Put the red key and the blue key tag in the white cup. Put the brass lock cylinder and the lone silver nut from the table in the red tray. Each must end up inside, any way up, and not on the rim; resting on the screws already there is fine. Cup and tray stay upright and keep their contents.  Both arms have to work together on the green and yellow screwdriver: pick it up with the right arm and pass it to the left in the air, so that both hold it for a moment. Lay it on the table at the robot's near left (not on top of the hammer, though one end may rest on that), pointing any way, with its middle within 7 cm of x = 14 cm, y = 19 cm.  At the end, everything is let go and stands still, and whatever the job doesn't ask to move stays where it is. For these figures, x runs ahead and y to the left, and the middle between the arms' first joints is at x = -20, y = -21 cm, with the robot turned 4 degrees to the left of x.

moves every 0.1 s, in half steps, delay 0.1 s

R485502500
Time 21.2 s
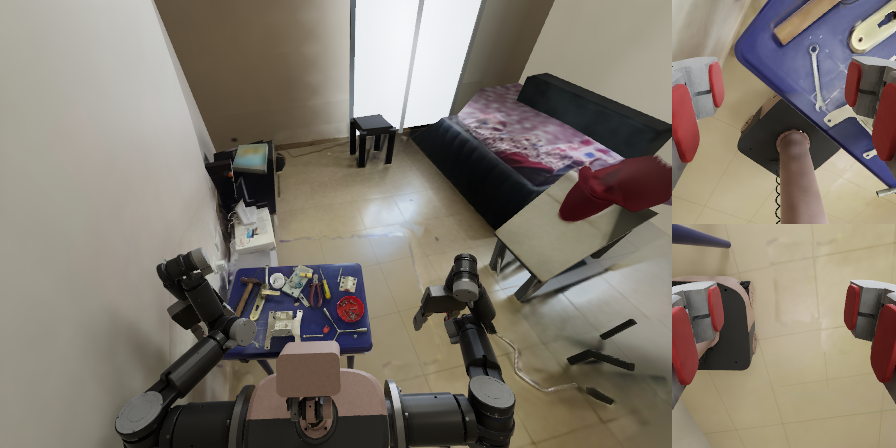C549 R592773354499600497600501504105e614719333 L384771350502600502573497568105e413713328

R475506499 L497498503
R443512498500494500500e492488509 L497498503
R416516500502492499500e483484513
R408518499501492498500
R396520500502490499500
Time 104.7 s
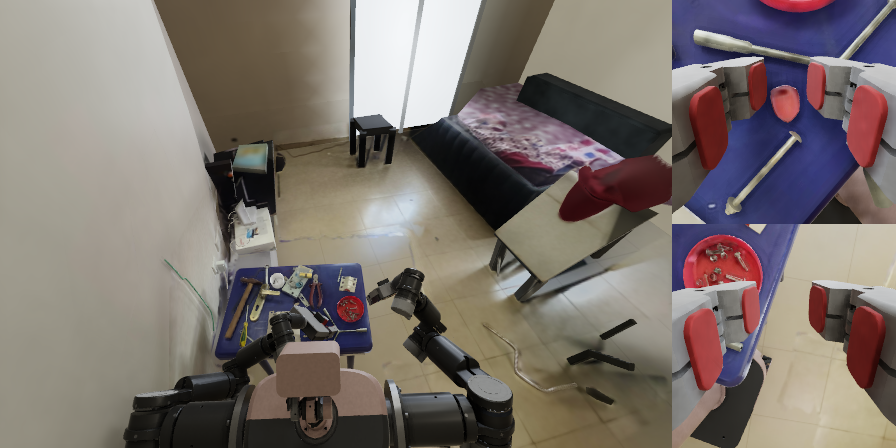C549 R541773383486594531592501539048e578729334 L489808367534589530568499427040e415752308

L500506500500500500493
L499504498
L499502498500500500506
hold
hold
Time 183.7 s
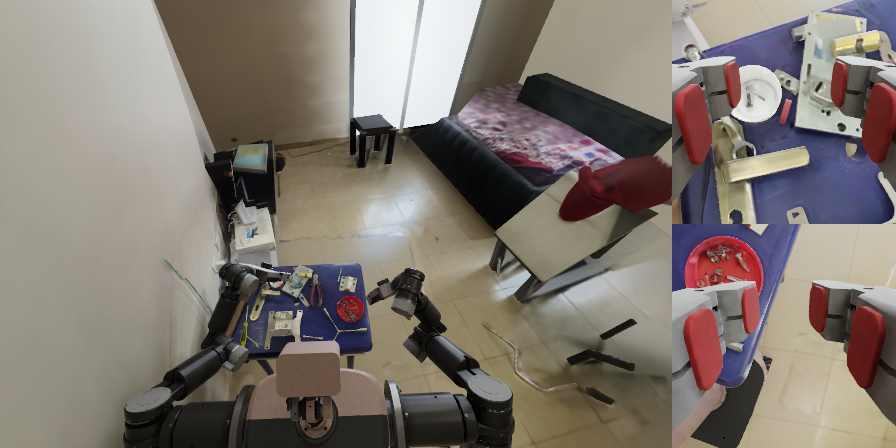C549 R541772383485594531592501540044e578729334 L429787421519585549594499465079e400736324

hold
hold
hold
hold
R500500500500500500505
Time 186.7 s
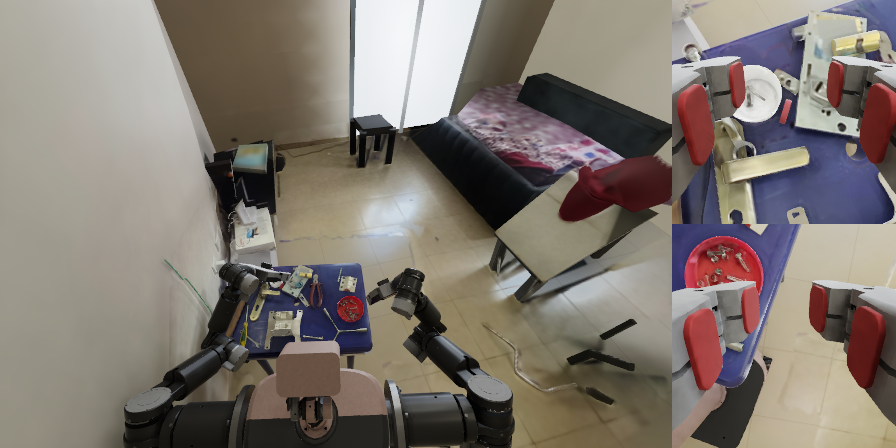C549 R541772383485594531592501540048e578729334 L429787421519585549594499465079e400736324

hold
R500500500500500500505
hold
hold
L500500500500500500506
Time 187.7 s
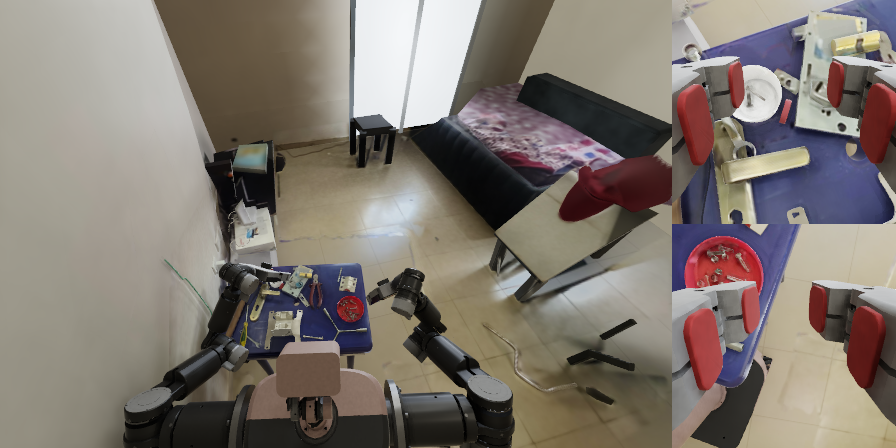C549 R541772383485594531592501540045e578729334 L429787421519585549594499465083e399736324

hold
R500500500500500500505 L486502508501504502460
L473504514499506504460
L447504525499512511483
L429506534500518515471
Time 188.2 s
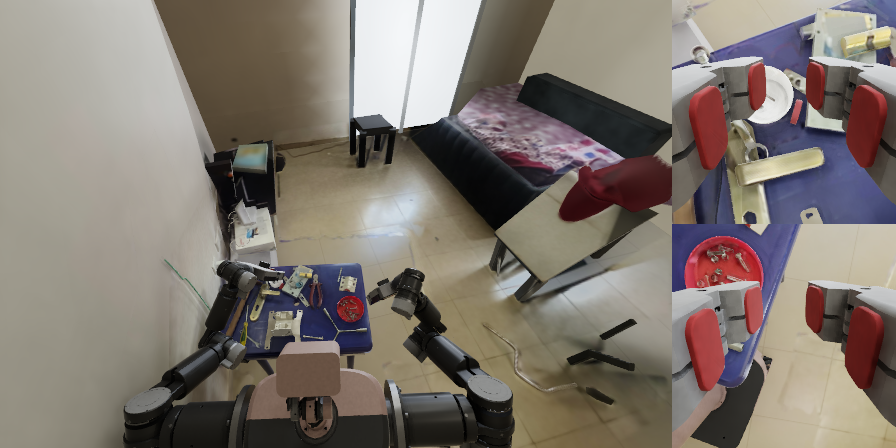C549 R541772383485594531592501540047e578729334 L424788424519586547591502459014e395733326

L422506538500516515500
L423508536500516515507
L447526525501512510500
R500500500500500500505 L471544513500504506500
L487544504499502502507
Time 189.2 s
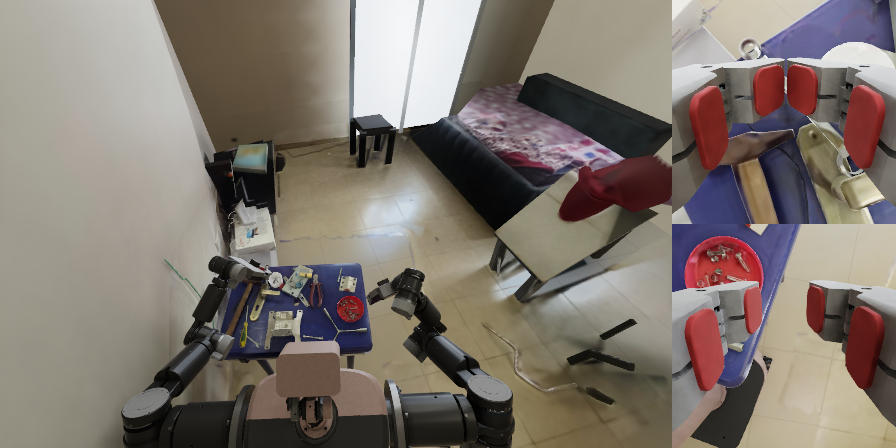C549 R541772383485594531592501540044e578729334 L408800432516587546585512449005e387729328

R500500500500500500505 L499512498500500500505
L500504500500500500505
L500500500500500500505
R500500500500500500505 L500500500500500500505
L500500500500500500505
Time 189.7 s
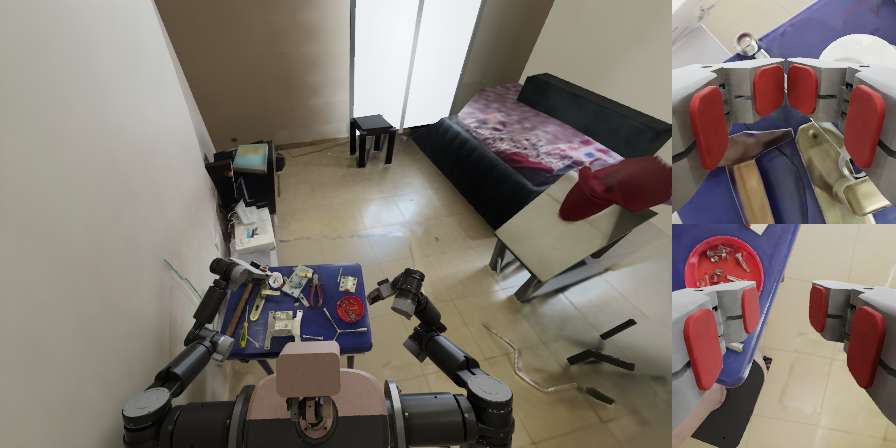C549 R541772383485594531592501540047e578729334 L408802431516587546585511449005e387731327

hold
R500500500500500500506
L500500500500500500505
L500500500500500500505
hold
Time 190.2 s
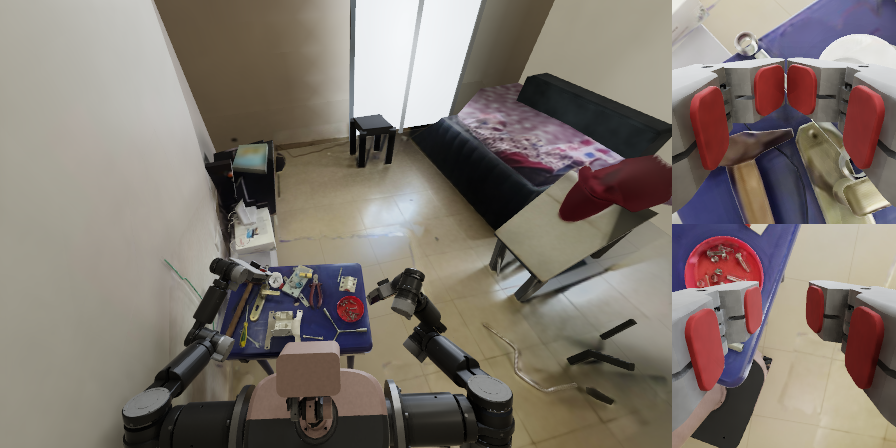C549 R541772383485594531592501540047e578729334 L408802431516587546585511449005e387731327

hold
L500500500500500500505
L500500500500500500505
L500500500500500500505
L500500500500500500505
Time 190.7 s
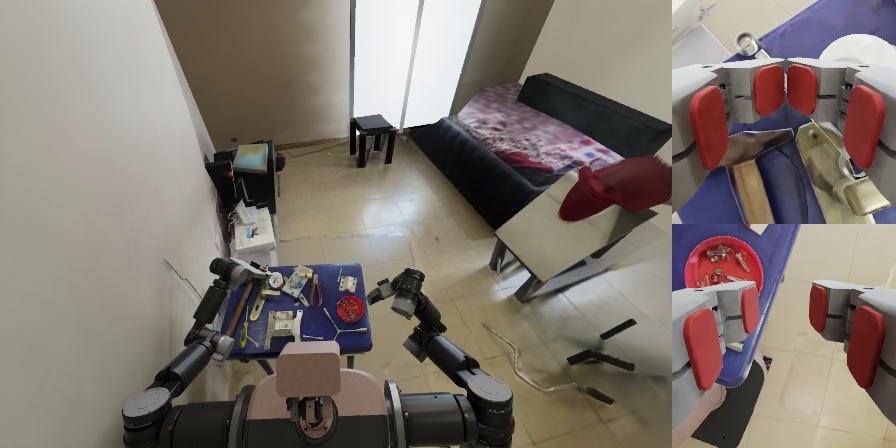C549 R541772383485594531592501540048e578729334 L408802431516587546585511449005e387731327

L500500500500500500505
R500500500500500500505 L500500500500500500506
L500500500500500500506
L500500500500500500506
L500500500500500500505
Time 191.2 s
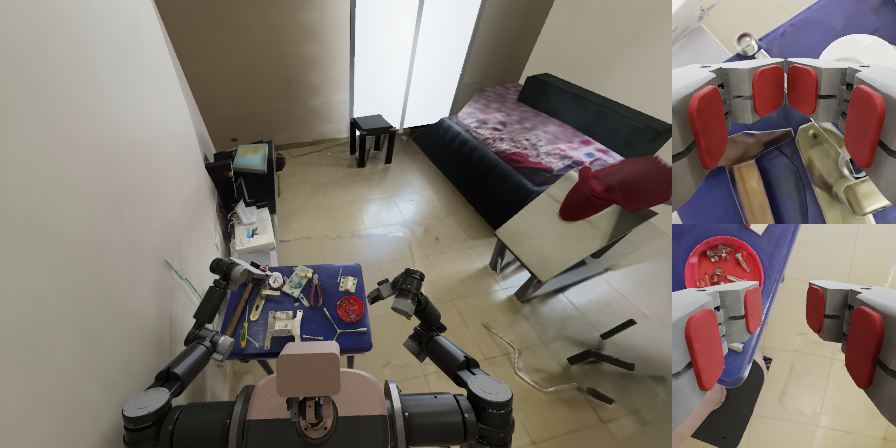C549 R541772383485594531592501540047e578729334 L408802431516587546585511449006e387731327

hold
hold
hold
hold
hold
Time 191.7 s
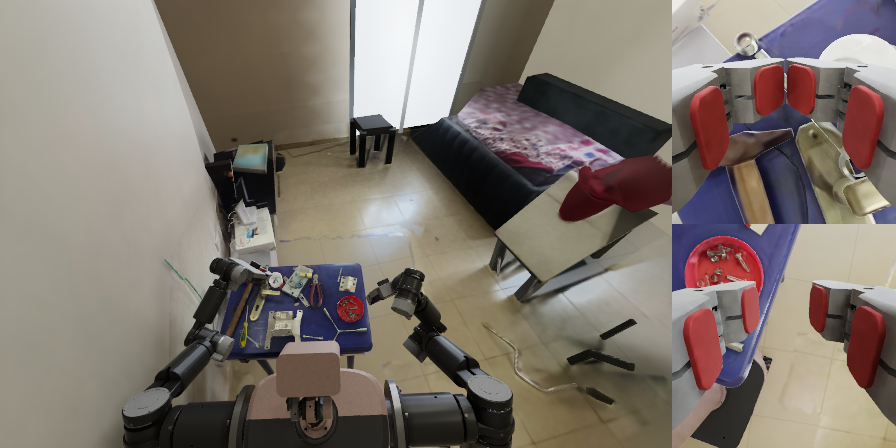C549 R541772383485594531592501540048e578729334 L408802431516587546585511449006e387731327

hold
hold
hold
hold
hold
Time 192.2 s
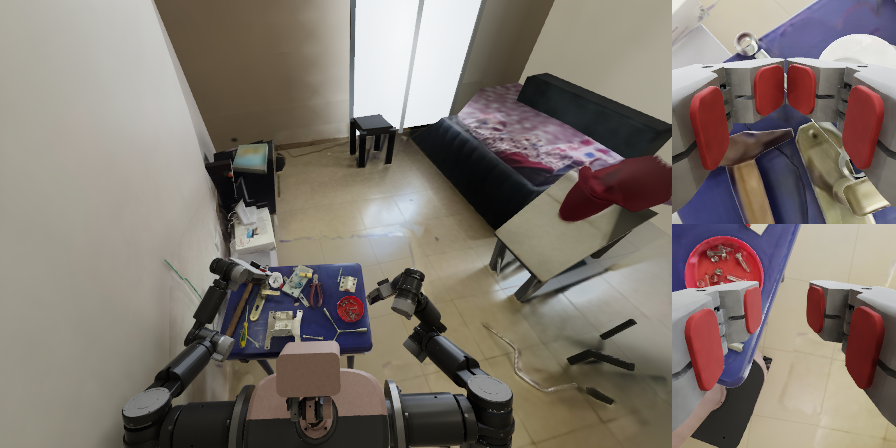C549 R541772383485594531592501540045e578729334 L408802431516587546585511449006e387731327

hold
hold
hold
R500500500500500500505
hold
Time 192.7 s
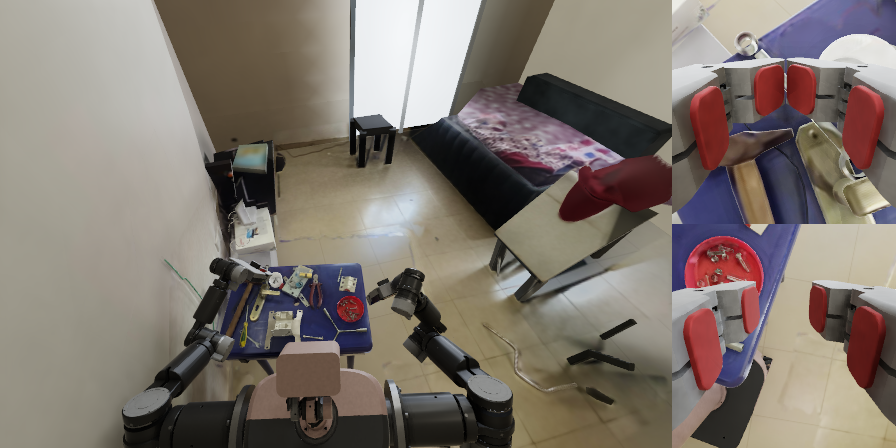C549 R541772383485594531592501540048e578729334 L408802431516587546585511449006e387731327

hold
hold
hold
hold
hold
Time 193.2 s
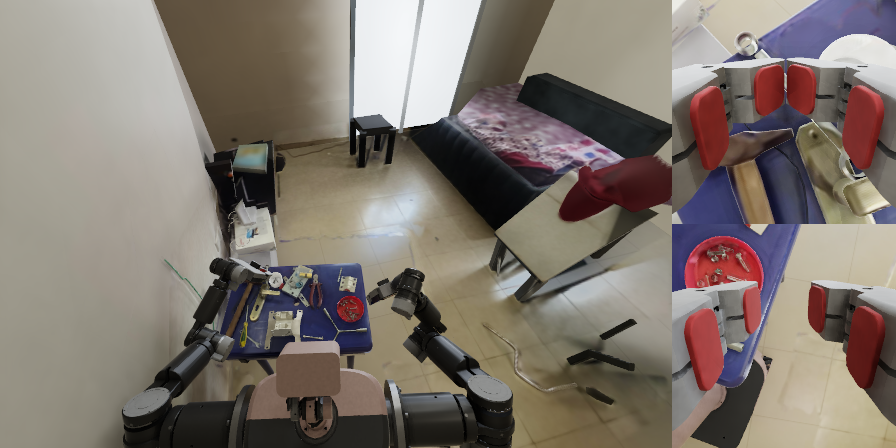C549 R541772383485594531592501540042e578729334 L408802431516587546585511449006e387731327

R500500500500500500505
hold
hold
hold
hold
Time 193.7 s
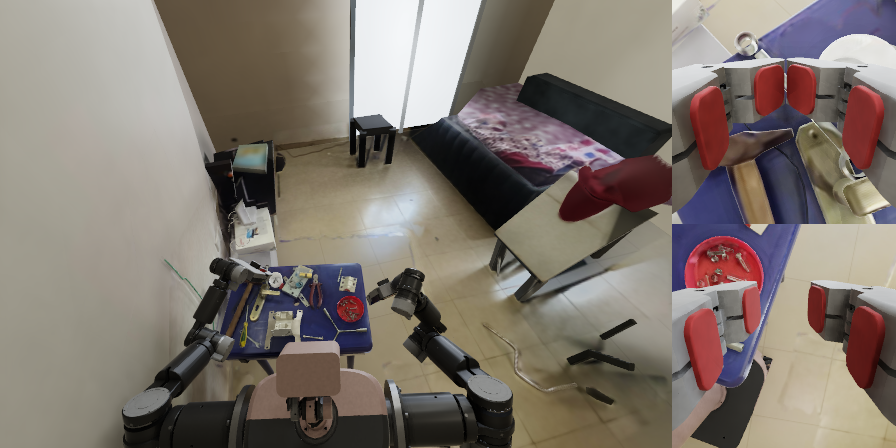C549 R541772383485594531592501540047e578729334 L408802431516587546585511449006e387731327

hold
hold
hold
hold
hold
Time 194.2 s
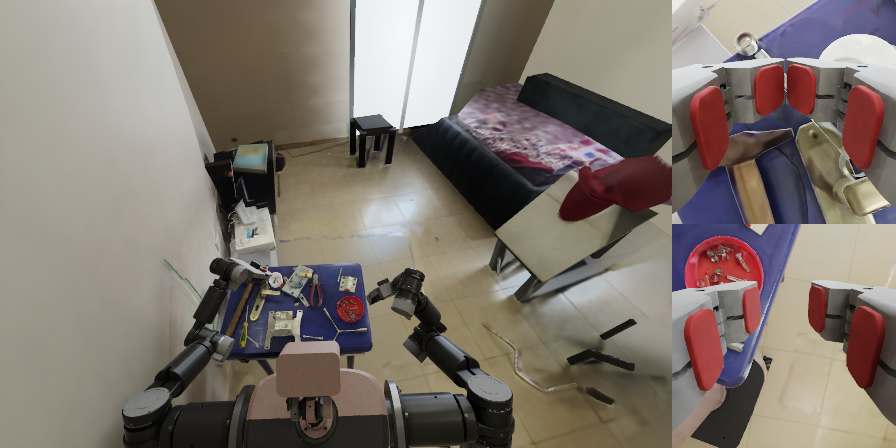C549 R541772383485594531592501540045e578729334 L408802431516587546585511449006e387731327

R500500500500500500505
hold
hold
hold
hold
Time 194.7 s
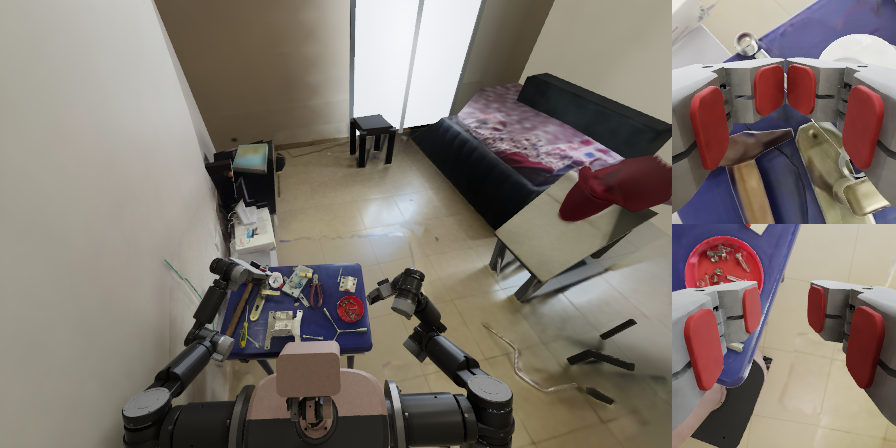C549 R541772383485594531592501540048e578729334 L408802431516587546585511449006e387731327

hold
hold
R500500500500500500505
L501500498
L503500497
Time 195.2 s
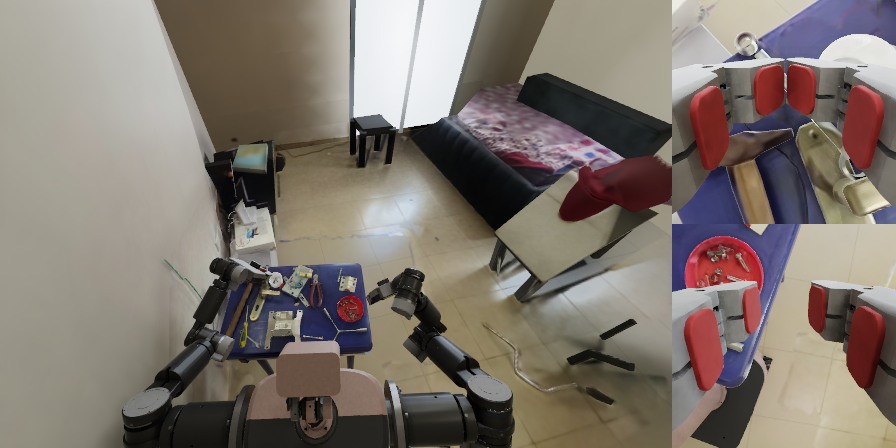C549 R541772383485594531592501540042e578729334 L408802431516588546585512449006e387731327

R500500500500500500505 L503502497
L503502497
L503500497
L503500497
L503500497
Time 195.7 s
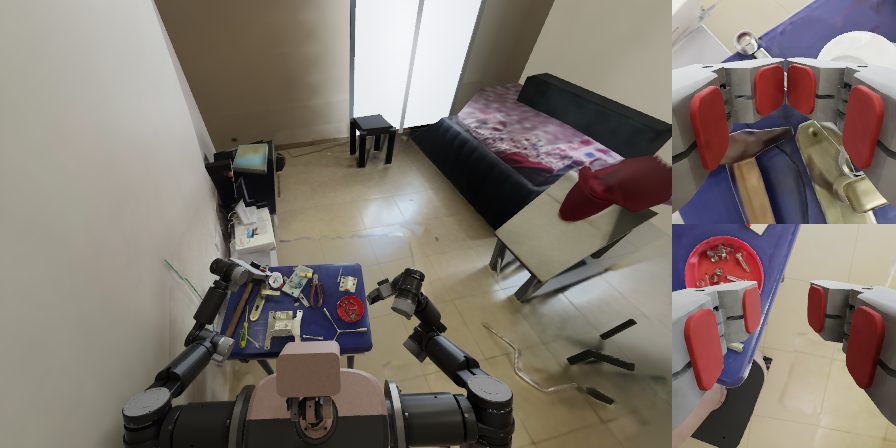C549 R541772383485594531592501540048e578729334 L408802431515587546585512449006e387732327

L503500497
L503500497
R500500500500500500505 L505500496
L505502496
L503502497
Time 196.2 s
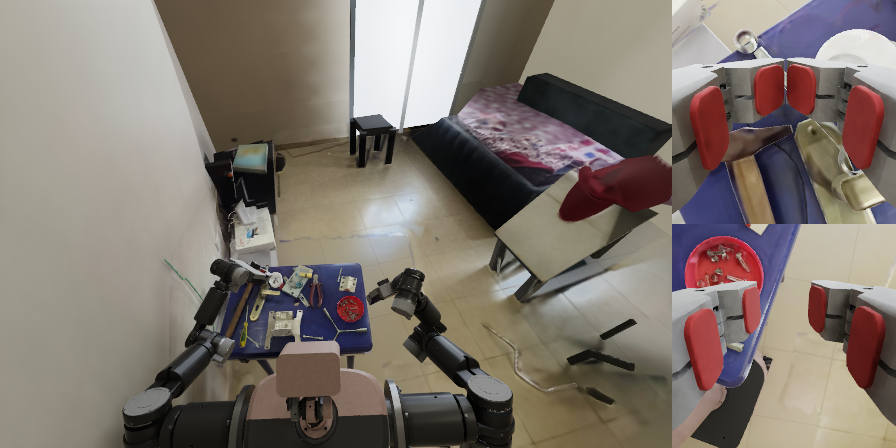C549 R541772383485594531592501540045e578729334 L408802430515587546585513449006e387732326

R498500499500500500505 L505500496
L505500496
L503500497
L503500497
L505500496
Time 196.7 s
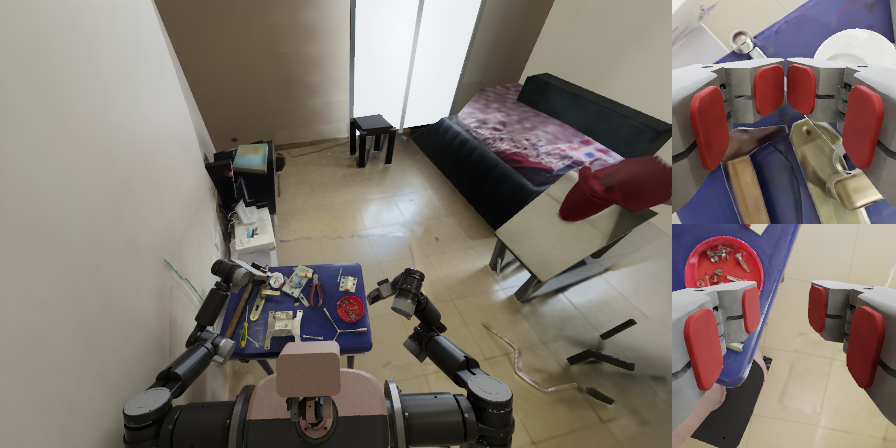C549 R541772383485594531592501540049e578729334 L409802430515587546585513449006e388733326

L505502496
L503502497
L503500497
L505500496
L505500496
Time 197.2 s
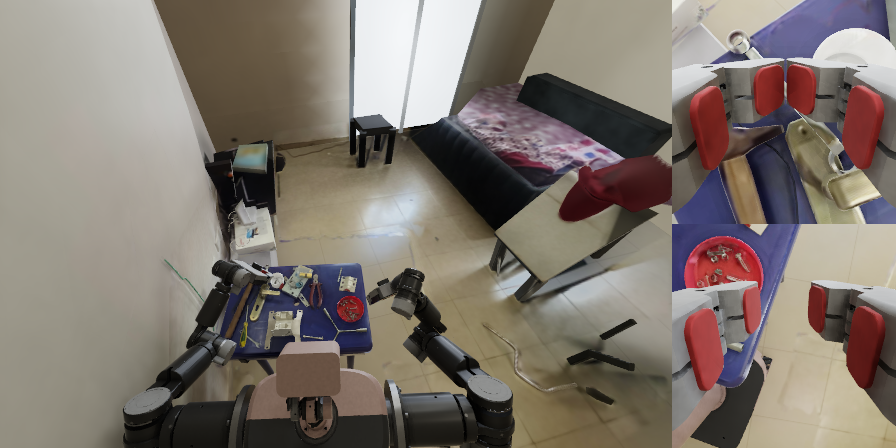C549 R541772383485594532592501540043e578729334 L410802429515587546585513449006e388734326

R502500499500500500505 L503500495
L503500497
L505502496
R500500500500500500505 L505502496
L503500497
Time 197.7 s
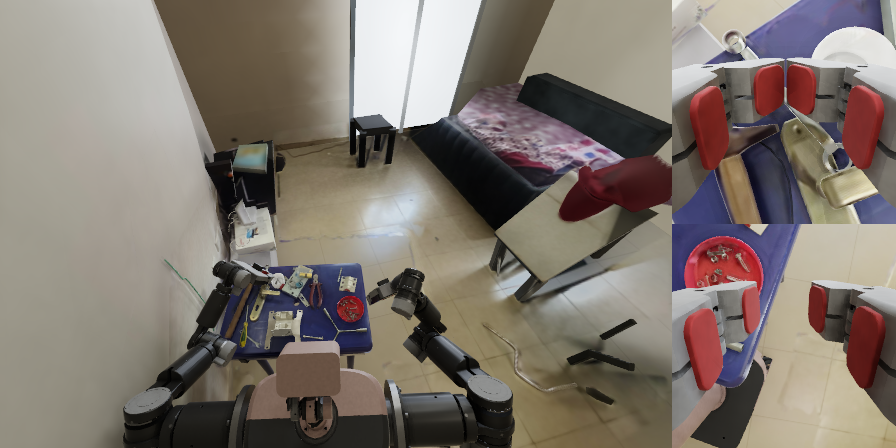C549 R541772383485594532592501540048e578729334 L411802428515587546585513449006e388734325

L503500497
L505500496
L503500497
hold
hold
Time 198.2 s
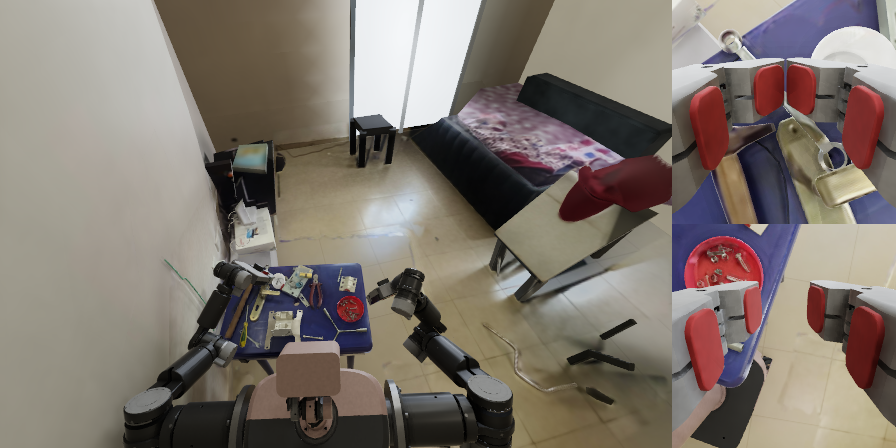C549 R541772383485594532592501540044e578729334 L412802428515587546585513449006e389735325

R500500500500500500505
hold
hold
R498500501500500500505
hold
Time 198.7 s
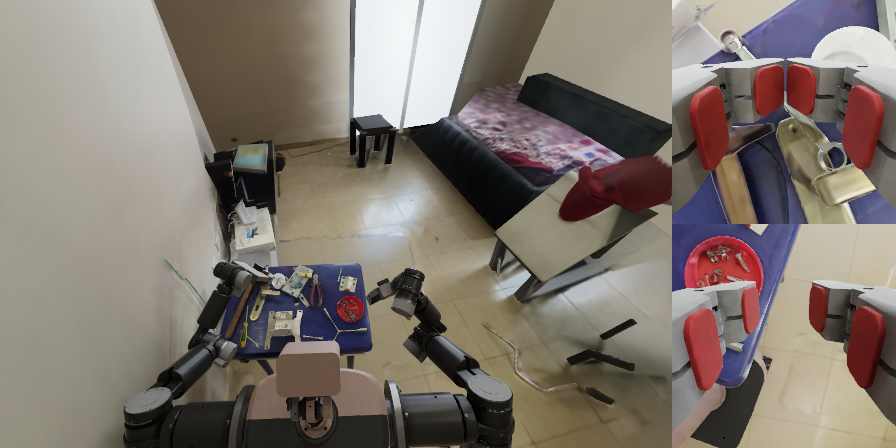C549 R541772383485594532592501540048e578729334 L412802428515587546585513449006e389735325

hold
hold
hold
hold
hold
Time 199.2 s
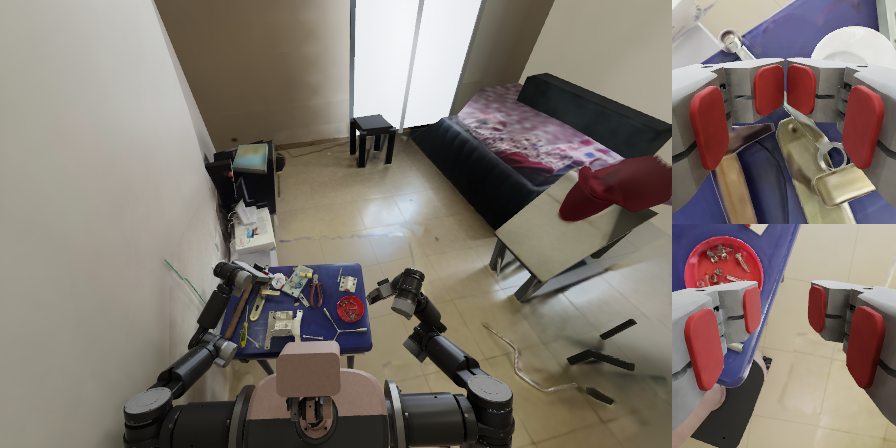C549 R541772383485594532592501540044e578729334 L412802428515587546585513449006e389735325

R500500500500500500506
hold
hold
hold
hold
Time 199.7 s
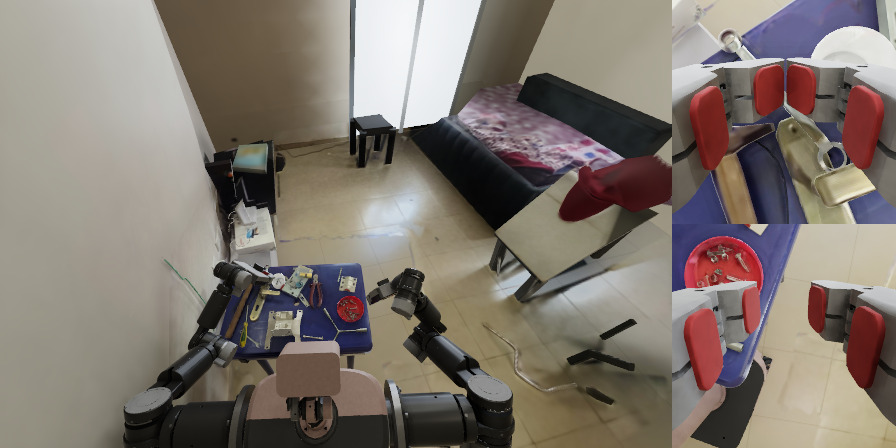C549 R541772383485594532592501540049e578729334 L412802428515587546585513449006e389735325

hold
hold
R500500500500500500505
hold
hold
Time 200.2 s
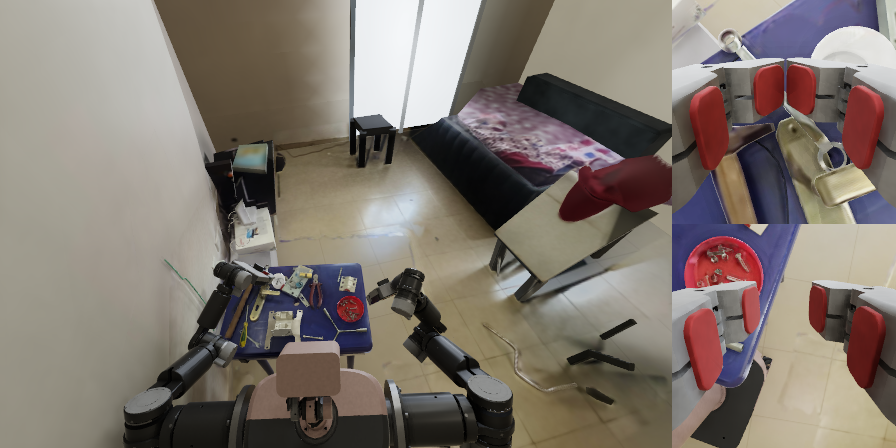C549 R541772383485594532592501539043e578729334 L412802428515587546585513449006e389735325

hold
hold
hold
hold
hold
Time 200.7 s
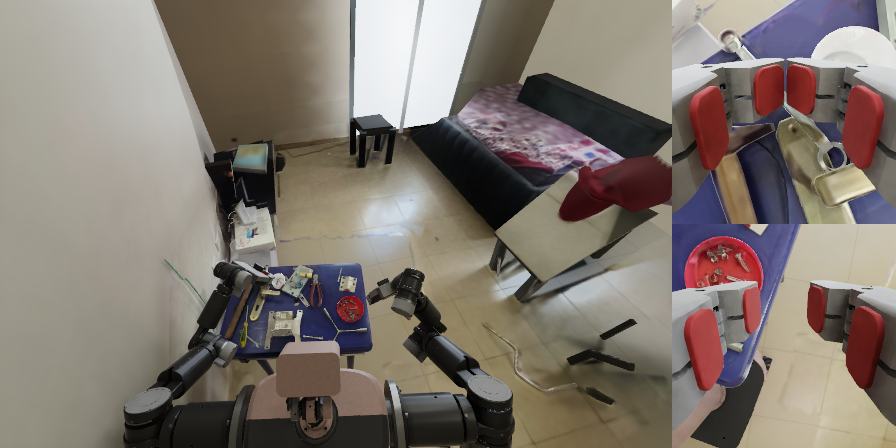C549 R541772383485594532592501539049e578729334 L412802428515587546585513449006e389735325

hold
hold
R500500500500500500505
hold
hold
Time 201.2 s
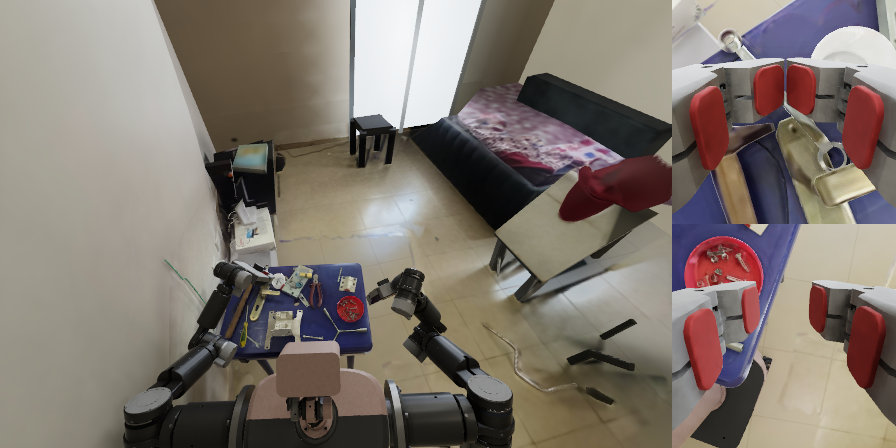C549 R541772383485594532592501539044e578729334 L412802428515587546585513449006e389735325

hold
hold
hold
hold
R500500500500500500505
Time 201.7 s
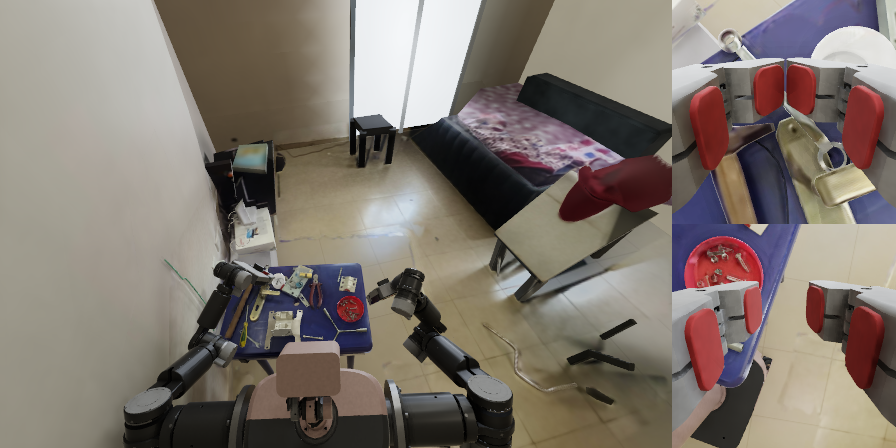C549 R541772383485594532592501539048e578729334 L412802428515587546585513449006e389735325

hold
hold
R500500500500500500505
hold
hold
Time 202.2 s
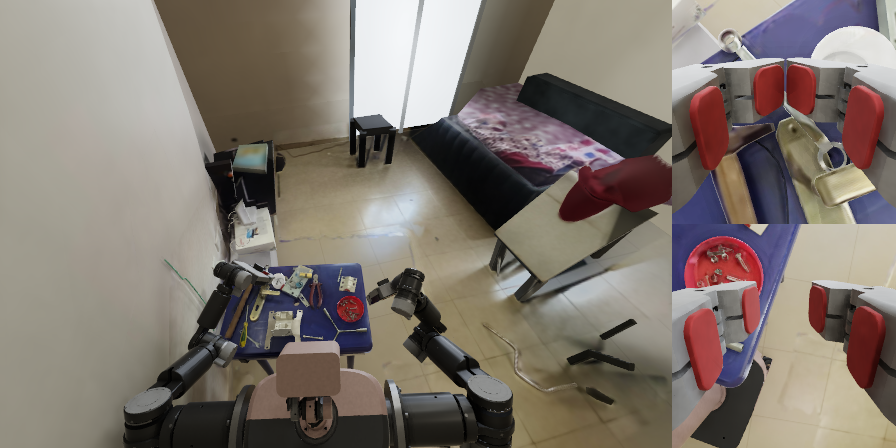C549 R541772383485594532592501539043e578729334 L412802428515587546585513449006e389735325

hold
hold
hold
hold
R500500500500500500506
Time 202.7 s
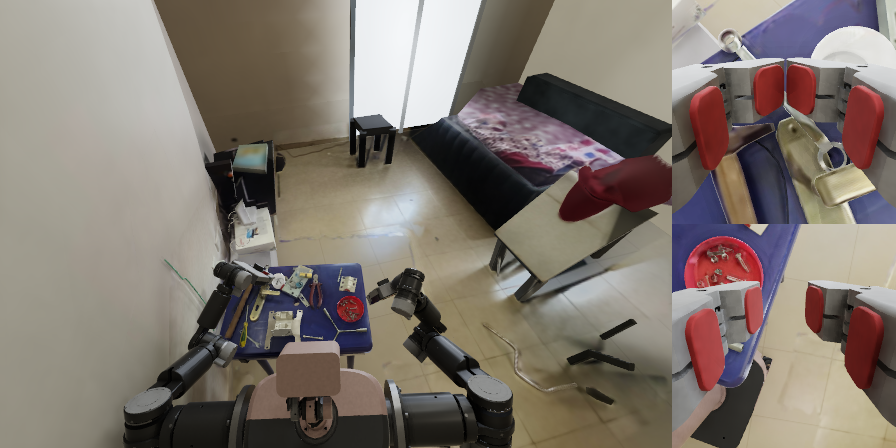C549 R541772383485594532592501539048e578729334 L412802428515587546585513449006e389735325

hold
hold
hold
hold
hold
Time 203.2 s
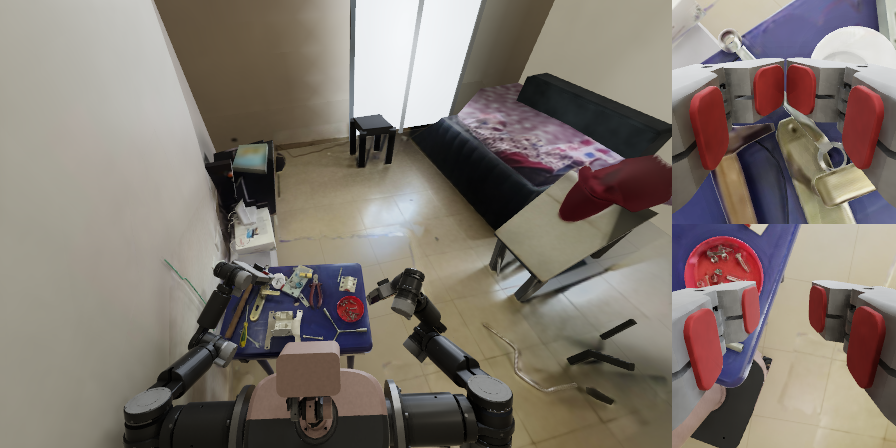C549 R541772383485594532592501539047e578729334 L412802428515587546585513449006e389735325

hold
R500500500500500500505
hold
hold
hold
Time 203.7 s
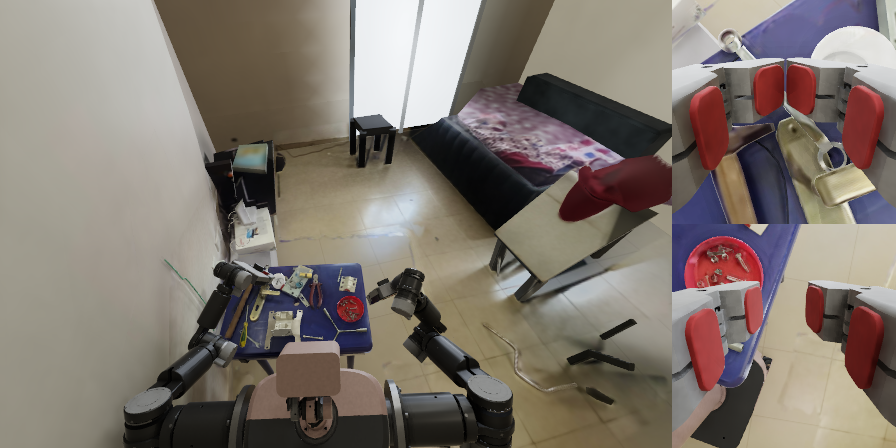C549 R541772383485594532592501540045e578729334 L412802428515587546585513449006e389735325

hold
hold
hold
hold
hold
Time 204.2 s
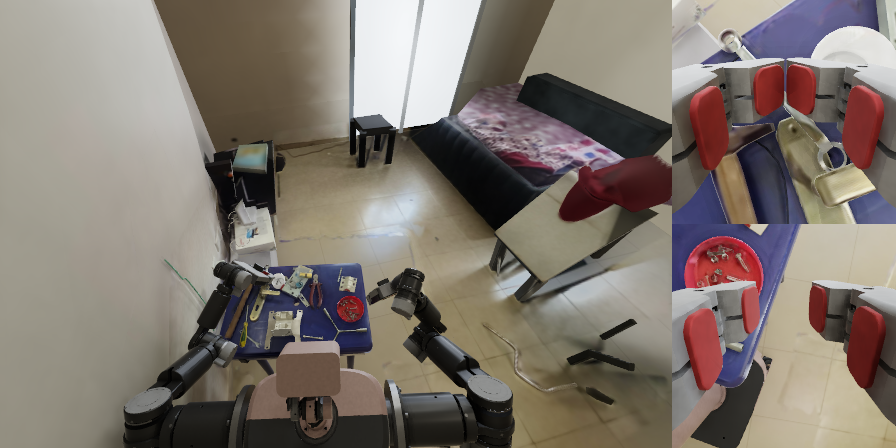C549 R541772383485594532592501540047e578729334 L412802428515587546585513449006e389735325

hold
R500500500500500500505
hold
hold
R500500500500500500506
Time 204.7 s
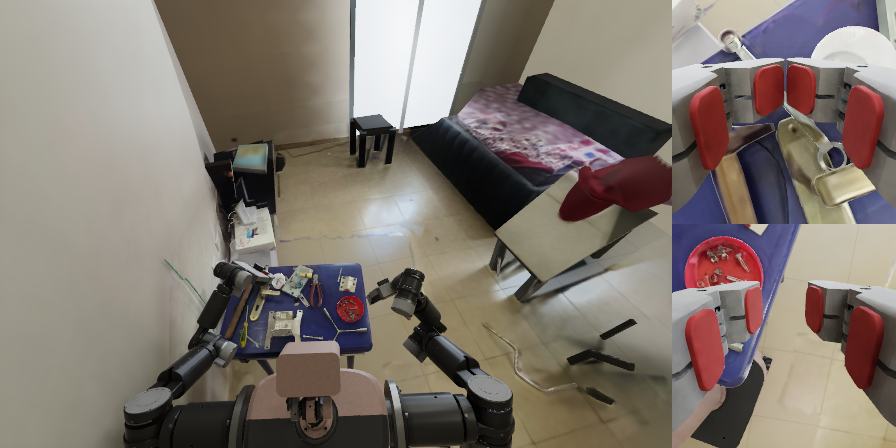C549 R541772383485594532592501540048e578729334 L412802428515587546585513449006e389735325

hold
hold
hold
hold
hold
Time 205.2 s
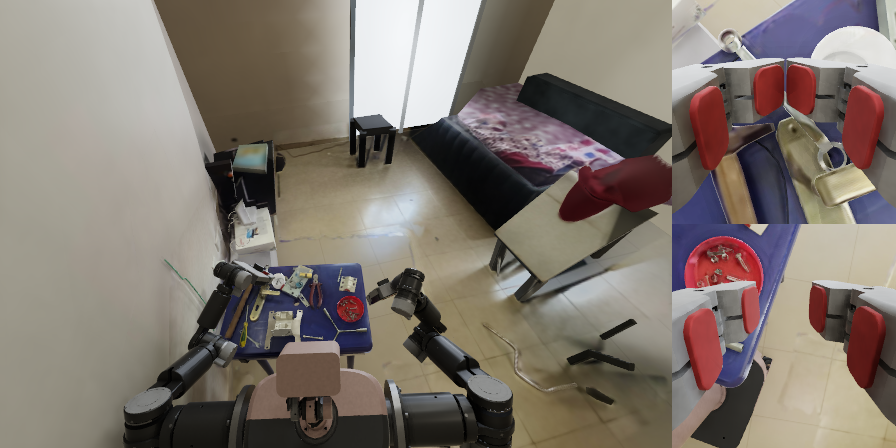C549 R541772383485594532592501540044e578729334 L412802428515587546585513449006e389735325

hold
hold
hold
hold
hold
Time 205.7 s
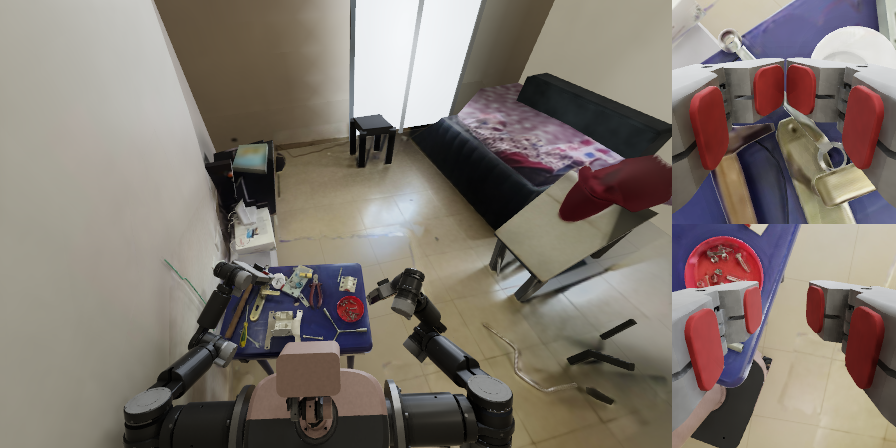C549 R541772383485594532592501540049e578729334 L412802428515587546585513449006e389735325

hold
hold
R500500500500500500505
L502500499
L503500497
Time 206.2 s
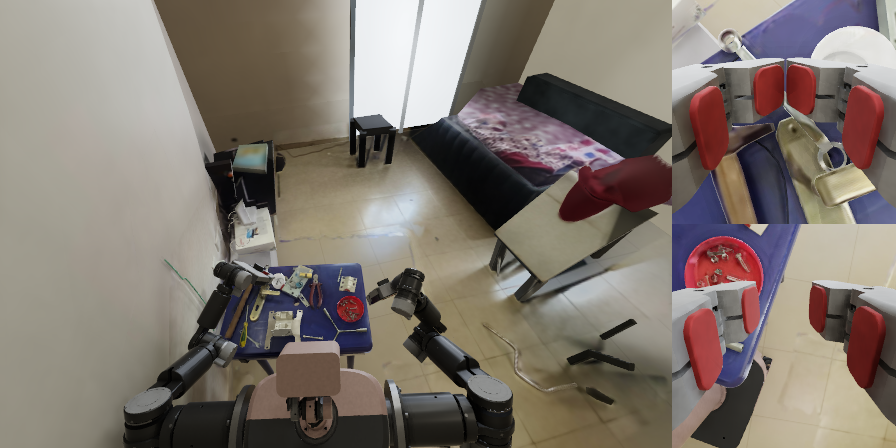C549 R541772383485594532592501540044e578729334 L412802428515587546585513449006e389735325

L503500497
hold
L503500497
L505500496
R500500500500500500505 L503500497
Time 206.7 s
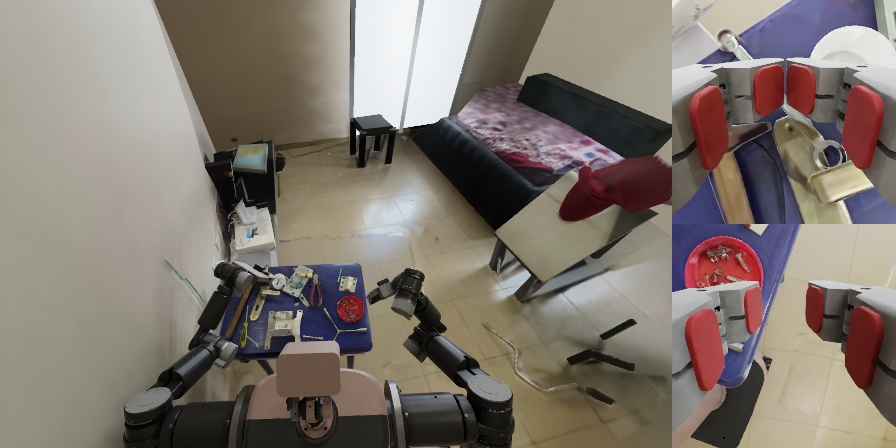C549 R541772383485594532592501540048e578729334 L413802427515587546585513449006e389736325

L502500499
L504500499
L503500497
L503500497
hold
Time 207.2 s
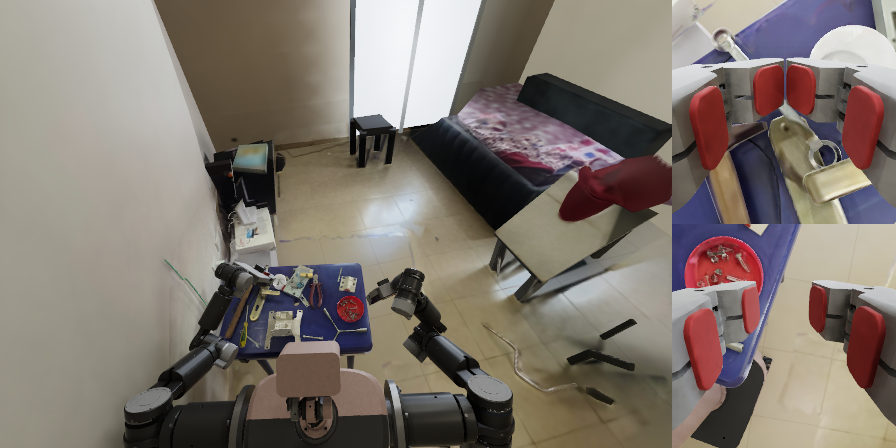C549 R541772383485594532592501540046e578729334 L414802426515587546585513449006e390736325

hold
R500500500500500500506
hold
hold
hold
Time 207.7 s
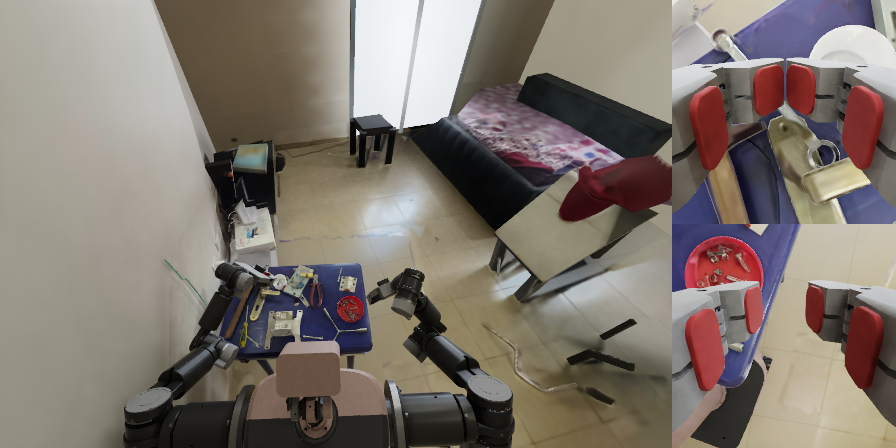C549 R541772383485594532592501540045e578729334 L414802426515587546585513449006e390736324

hold
hold
hold
hold
hold
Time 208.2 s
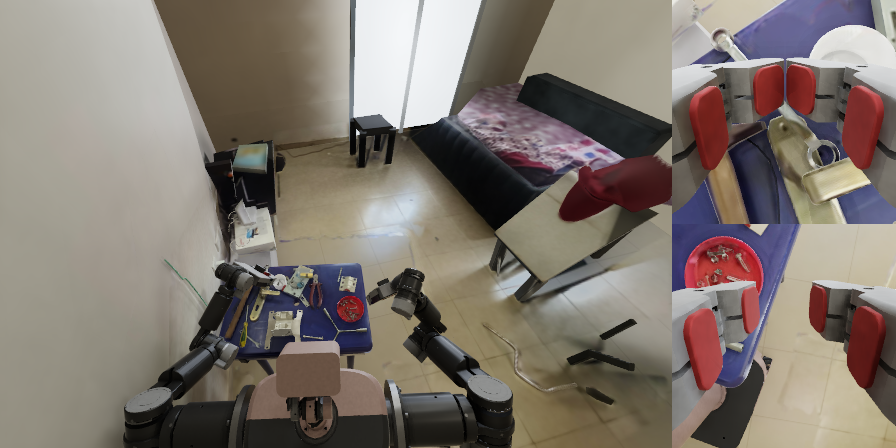C549 R541772383485594532592501540047e578729334 L414802426515587546585513449006e390736324

hold
hold
hold
hold
R500500500500500500505
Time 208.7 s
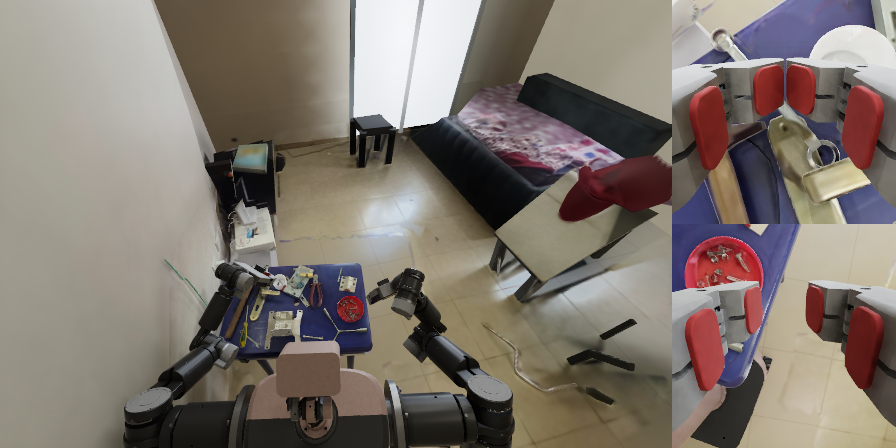C549 R541772383485594532592501540046e578729334 L414802426515587546585513449006e390736324

hold
hold
hold
hold
hold
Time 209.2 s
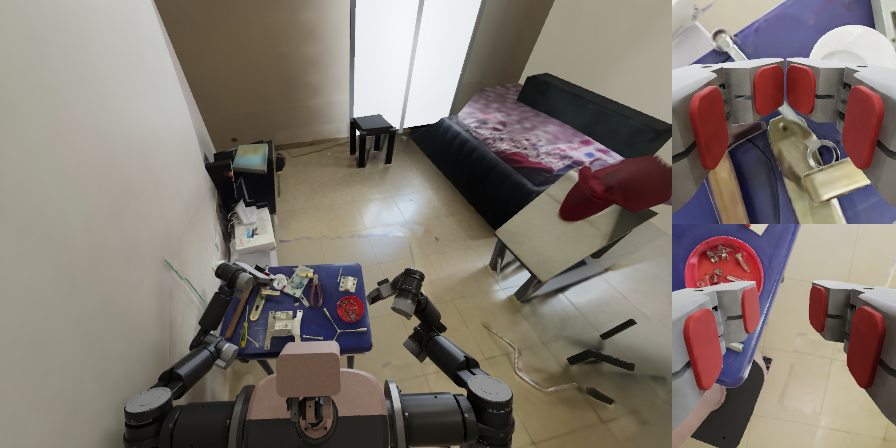C549 R541772383485594532592501540044e578729334 L414802426515587546585513449006e390736324

hold
hold
hold
hold
R500500500500500500505
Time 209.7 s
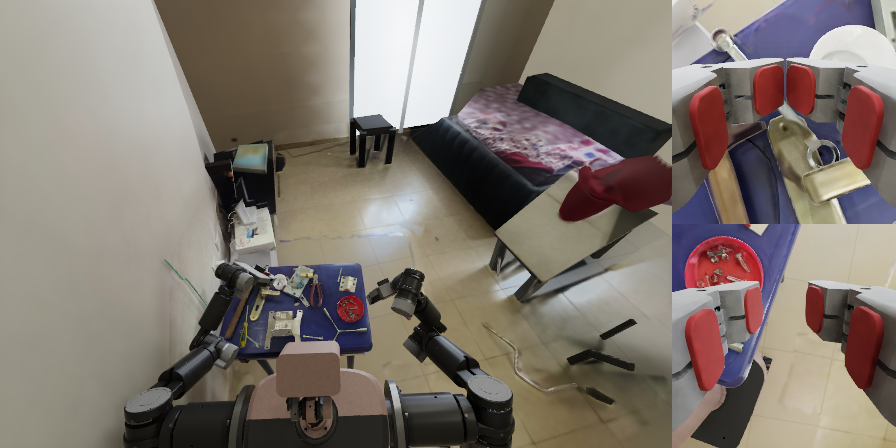C549 R541772383485594532592501540048e578729334 L414802426515587546585513449006e390736324

hold
hold
hold
hold
hold
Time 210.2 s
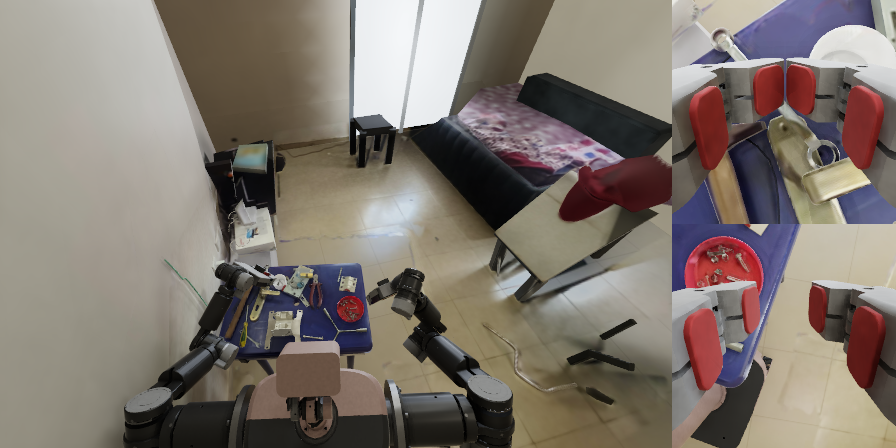C549 R541772383485594532592501540044e578729334 L414802426515587546585513449006e390736324

hold
R500500500500500500505
hold
hold
R500500500500500500505
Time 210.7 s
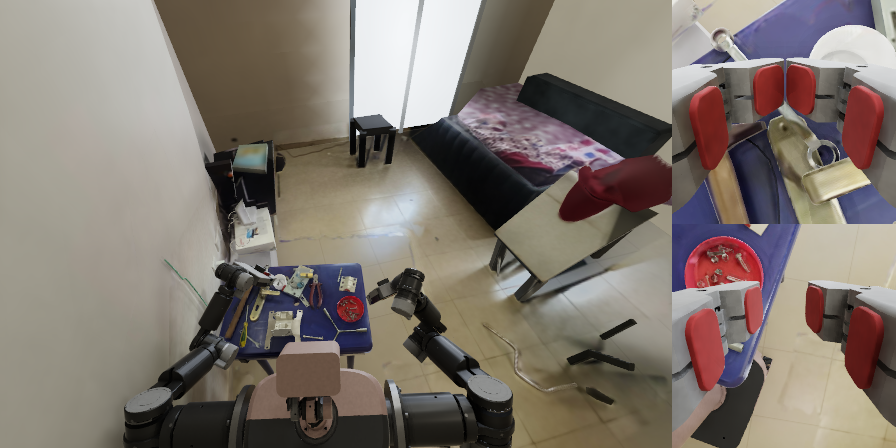C549 R541772383485594532592501540048e578729334 L414802426515587546585513449006e390736324

hold
hold
hold
hold
hold
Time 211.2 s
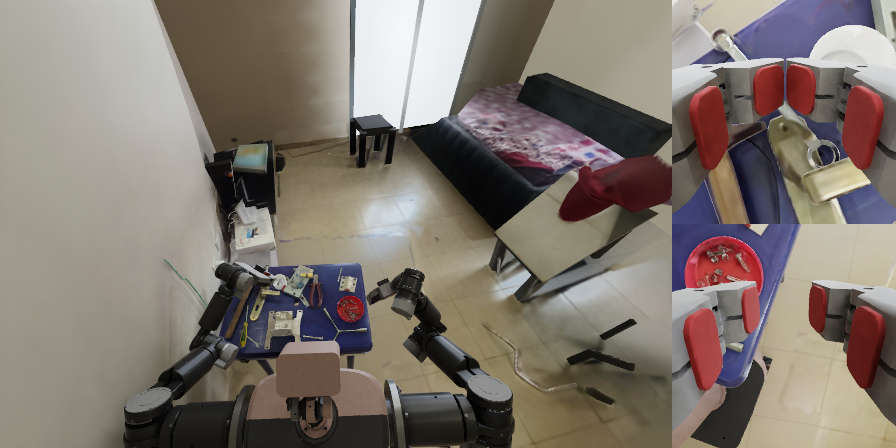C549 R541772383485594532592501540046e578729334 L414802426515587546585513449006e390736324

hold
R500500500500500500505
hold
hold
R500500500500500500505
